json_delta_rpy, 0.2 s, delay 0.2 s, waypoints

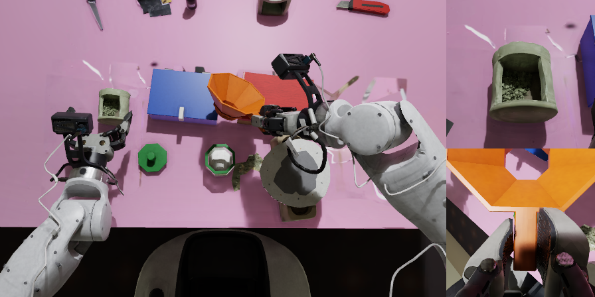R 419 -62 180, 21 70 -68, 30 -71 -64, 17. L 449 273 106, 95 1 -31, 1 -100 0, 111. Camera 229 3 925, 17 0 -98, 2 -100 0

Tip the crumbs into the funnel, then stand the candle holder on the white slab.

{"right": {"position": {"x": -5.3, "y": 1.5, "z": -6.3}, "rotation": {"roll": -13.3, "pitch": -10.0, "yaw": 5.2}, "grip": 0.00}, "left": {"position": {"x": -0.7, "y": -2.1, "z": -1.0}, "rotation": {"roll": -0.1, "pitch": 0.1, "yaw": -0.1}, "grip": 0.93}}
